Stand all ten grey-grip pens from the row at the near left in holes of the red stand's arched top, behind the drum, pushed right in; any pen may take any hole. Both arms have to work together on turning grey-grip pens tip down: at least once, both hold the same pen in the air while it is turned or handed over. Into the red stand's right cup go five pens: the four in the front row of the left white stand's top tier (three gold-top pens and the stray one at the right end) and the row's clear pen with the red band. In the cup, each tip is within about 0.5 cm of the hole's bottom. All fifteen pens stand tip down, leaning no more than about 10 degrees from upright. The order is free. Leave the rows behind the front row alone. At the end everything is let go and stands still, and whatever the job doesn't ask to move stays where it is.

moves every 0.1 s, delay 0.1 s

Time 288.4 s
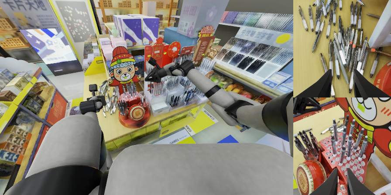C544 R499588379416553511513501599011e586567298 L419623366481561577597499525025e460608255

L487523489487497497500
L487523489488497497500
L489521486489497497500
L490523482488496497500
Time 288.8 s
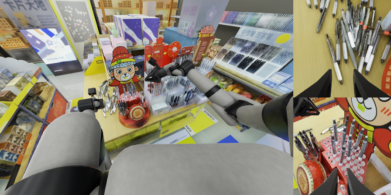C544 R499588379416553511513501599011e586567298 L415632362482573565596498529025e457606258

L490525480487496497500
L491526478488496496500
L490524477488496497500
L491526476488496496500
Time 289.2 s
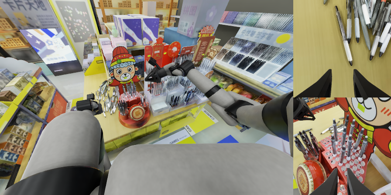C544 R499588379416553511513501599011e586567298 L411643353483584551594498534025e455605259

L495515485493497498500
L495515488492497498500
L495520487489498497500
L494522486488497496500
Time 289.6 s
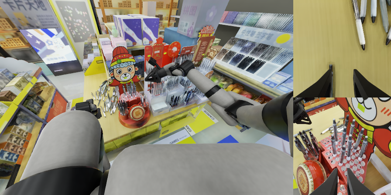C544 R499588379416553511513501599011e586567298 L409652347485591539592498539025e454605260

L495511492493499498500
L498508499493500498500
L498510500491500497500
L499510501492500497500
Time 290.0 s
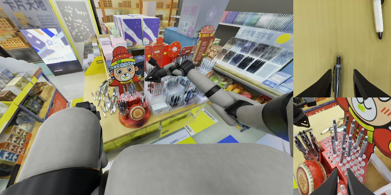C544 R499588379416553511513501599011e586567298 L408659343489596527591499541025e451602264

L497505502494500498500
L498505501495500498500
L500502501497500499500e491492506
L499501502497501499500e491492506
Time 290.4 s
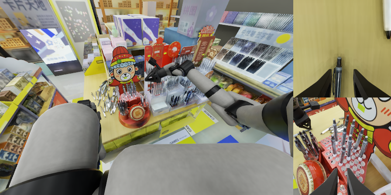C544 R499588379416553511513501599011e586567298 L407662343492598519591499542025e449599269

L498503502496501499500
L497504503496501499500
L499502504497501499500
L498500504
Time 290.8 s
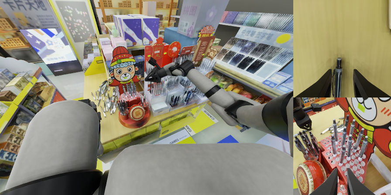C544 R499588379416553511513501599011e586567298 L407665342495599513591499541025e446596272

L498497503
L499497503
L499498502
L499498501
L499497502
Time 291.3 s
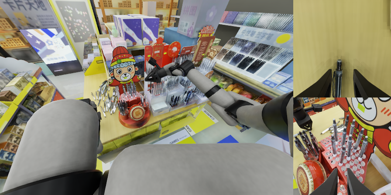C544 R499588379416553511513501599011e586567298 L407665343495599512591499541025e446595273

L500498501
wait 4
L499502501500502500500
L497504501500505500500
L497505500500504500500
L497505498
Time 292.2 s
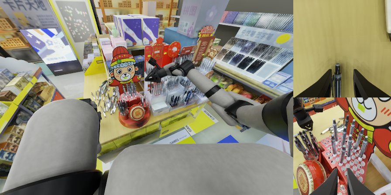C544 R499588379416553511513501599011e586567298 L407666344495599513593500537025e444594273

L500506499
L501507499
L501506500
L501505500
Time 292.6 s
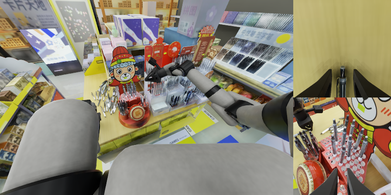C544 R499588379416553511513501599011e586567298 L406668343495599513593500536025e444594273

L501503501
L501502501
hold
hold
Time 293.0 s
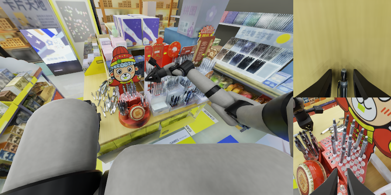C544 R499588379416553511513501599011e586567298 L405669343495599513593500536025e444593273

L500501499500500500474
L500501499500500500474
L501501499500500500486
L501500499500500500492
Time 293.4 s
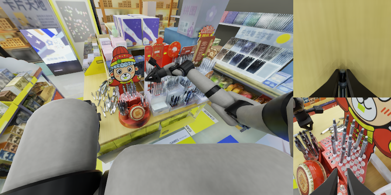C544 R499588379416553511513501599011e586567298 L405669344495599513593500536009e444594273

L500499499500500500492
L499500499500500500492
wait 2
L501493500503500501492
L500487500506500502492
L501477502511500504492
L504470504514500505492
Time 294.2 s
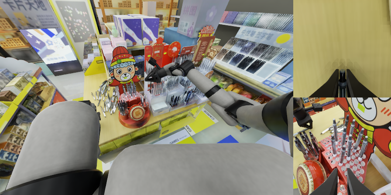C544 R499588379416553511513501599011e586567298 L405665345492598520594501535009e445596269

L511466507516501505492e508516469
L516466510516502504492e509513473
L515465513517502505492
L512462515519502506492
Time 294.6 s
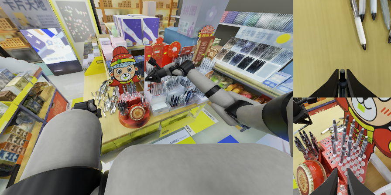C544 R499588379416553511513501599011e586567298 L409651349486590542595500533009e448603258

L515463515519502505492
L515465513518502505492
L515463514518502505492
L516462514518503504492
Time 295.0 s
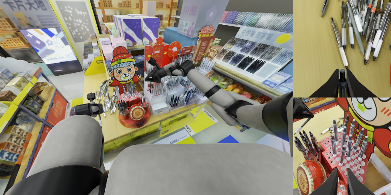C544 R499588379416553511513501599011e586567298 L415635356480574565596500529009e454607251

L517462513518503504492
L518462513518504504492
L519463512518504503492
L517462511518504503492
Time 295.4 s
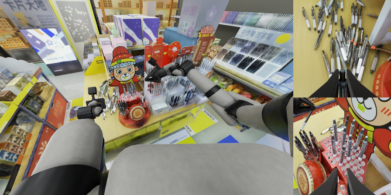C544 R499588379416553511513501599011e586567298 L421620362480553582597500524009e458609246

L518462511519504503492e500500488
L519462510519505503492e498499489
L519463509518505503492
L518463508518506503492
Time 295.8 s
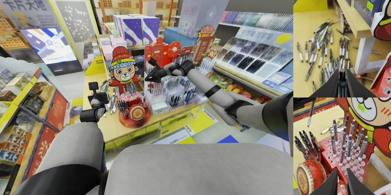C544 R499588379416553511513501599011e586567298 L428604366483528594598498518009e459609242

L521462509518506503492
L522462509518506503492
L527469508514505502492
L530476506510503502492
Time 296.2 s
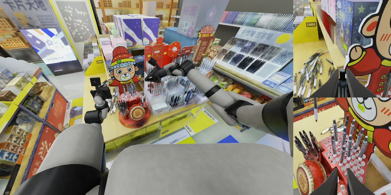C544 R499588379416553511513501599011e586567298 L437590370490503599599498510009e460610240

L532479506509502502492e498499504
L531483505507500501492e499499504
L533489504503500501492
L534490503502500501492
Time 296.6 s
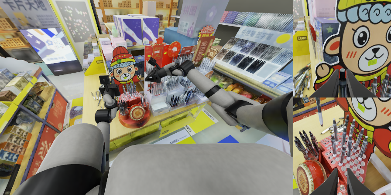C544 R499588379416553511513501599011e586567298 L450585372493494600600498507009e461610241

L520491502
L517497503e515502504
L517500503502498501492e520503503
L522502503
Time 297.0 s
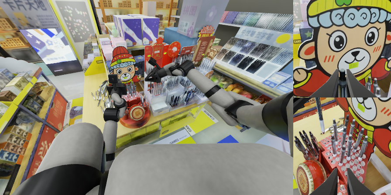C544 R499588379416553511513501599011e586567298 L460583373493491599600500507009e463610242

L514505502
L508503501
L504504502e517501499
L499506502e519502498
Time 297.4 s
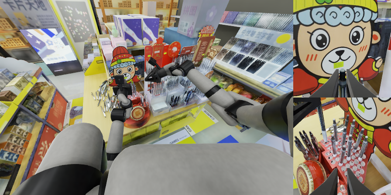C544 R499588379416553511513501599011e586567298 L466584373493490599600500507009e467611243

L499509501
L500508501
L500508501
L499507501e510500499
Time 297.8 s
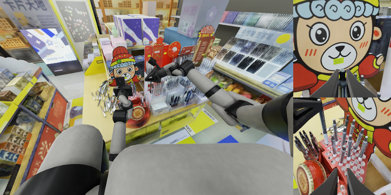C544 R499588379416553511513501599011e586567298 L466587374493490599600499507009e472611242

L499505501e511500499
L499503501
hold
hold
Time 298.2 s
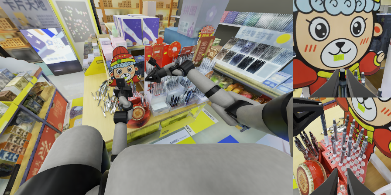C544 R499588379416553511513501599011e586567298 L466589374492490599600499507009e474612242

hold
L498502502
L497504503
L498503502
L500503501
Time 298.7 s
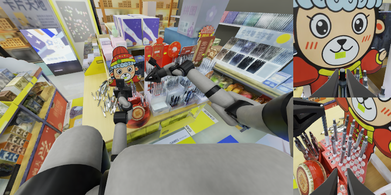C544 R499588379416553511513501599011e586567298 L465590374492491599600500508009e475612242

L500503500
L500505501
L500506500e508500499
L500508500e508500498
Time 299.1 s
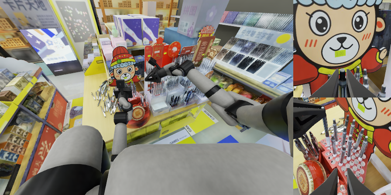C544 R499588379416553511513501599011e586567298 L465592374493490599600500507009e475612242

L499508500
L499506500
L500505500
L500506500
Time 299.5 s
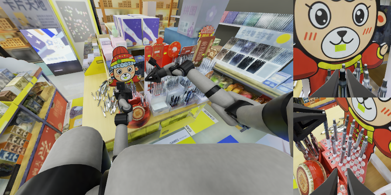C544 R499588379416553511513501599011e586567298 L465594374493490599600500507009e477612241

L500506500
L500506500
L500506500
L500506500
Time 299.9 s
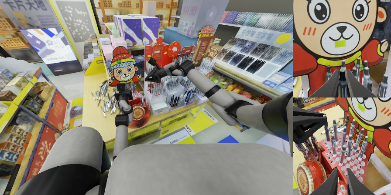C544 R499588379416553511513501599011e586567298 L465597374493490599600500507009e477612241

L499506500
L499506500
L500506500
L500506500
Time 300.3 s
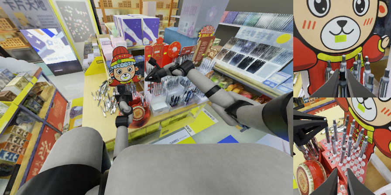C544 R499588379416553511513501599011e586567298 L465599374493490599600500507009e477612241

L500506499
L500507499e506499499
L500507500e506499499
L499507500
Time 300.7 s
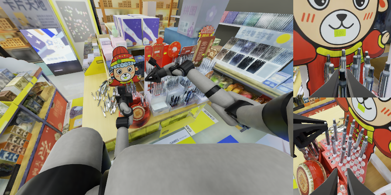C544 R499588379416553511513501599011e586567298 L465602374493490599600500507009e478612240

L499505500
L500505500
L501506500
L500507500
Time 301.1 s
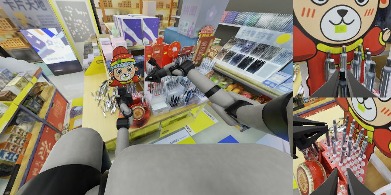C544 R499588379416553511513501599011e586567298 L465603374492489599600500508009e478612240

L500510500
L500513500
L500514500
L500500500500500500492
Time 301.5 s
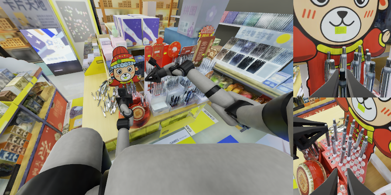C544 R499588379416553511513501599011e586567298 L465603374492487599600500508009e479612240

hold
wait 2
L500501500500500500514
L500501500500500500511
L500501500500500500510
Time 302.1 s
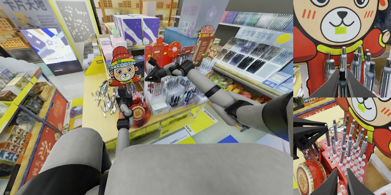C544 R499588379416553511513501599011e586567298 L465603374492487599600500508013e479612240

hold
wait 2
L500489497
L500479495
L497467492499505500540
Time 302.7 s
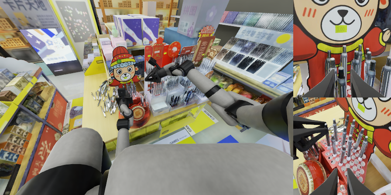C544 R499588379416553511513501599011e586567298 L465602373492487599600499508018e478612240

L495464491498509500540
L495476493499507501540
L495488496498511501539
L492495497495517500528
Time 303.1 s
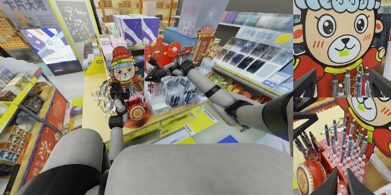C544 R499588379416553511513501599011e587567298 L463591371501489599600500499069e475612238

R504498497500501498540 L485487496496519501514
R508497494499503497540 L491485497496520501500
R507498496500502497540 L496488499498513501500e475496505
R509499496500503497540 L498490500499510501500e478495504
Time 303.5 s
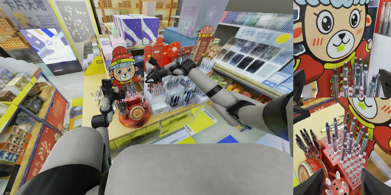C544 R500587377417555511514501599050e588567297 L457590369525496597597500475089e467611238

R509499494499504496534 L499492500499510500500
R510498493499504496518 L493493499498509501500
R508499494499503497505 L498495499498508500500
R507500496 L499495500499505500500
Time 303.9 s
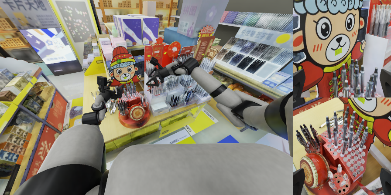C544 R503586375420558514518500598089e591566296 L455587368536498593593500464089e460610239

R506500497500502498500 L499496500499505500500
R507499497500503498500 L498496500499506500500e484495503
R507498496499503498500 L497495500499506500500e482494503
R506499497499502498500 L500495500499505500500
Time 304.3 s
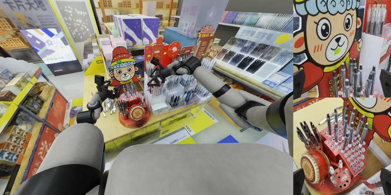C544 R505586374422560516520500598089e593565295 L454586368542500591591500458089e457609240

R505499500 L501496500
R503499501 L502498501
R502499501 L501499501
R502499501 L501498501
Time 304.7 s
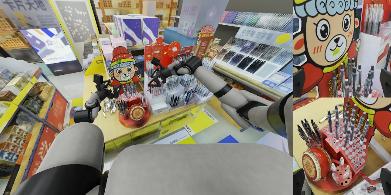C544 R506586373423562516521500598089e594564294 L454586368544500590590500456089e454608240

L502498500
hold
hold
hold
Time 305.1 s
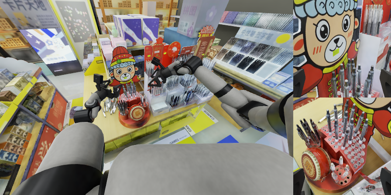C544 R506586373423562517521500598089e594564294 L454586368545500589589499455089e454608241

hold
hold
hold
hold
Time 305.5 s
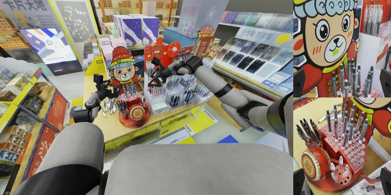C544 R506586373423562517521500598089e594564294 L454586368545500589589499455089e454608241

hold
hold
hold
hold
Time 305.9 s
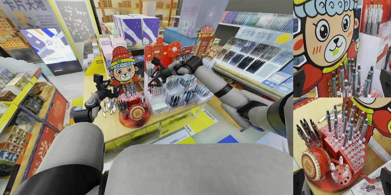C544 R506586373423562517521500598089e594564294 L454586368545500589589499455089e454608241

hold
hold
hold
hold
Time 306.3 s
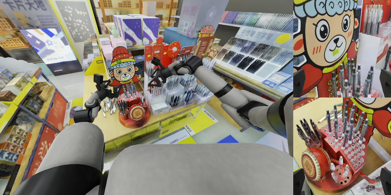C544 R506586373423562517521500598089e594564294 L454586368545500589589499455089e454608241

done
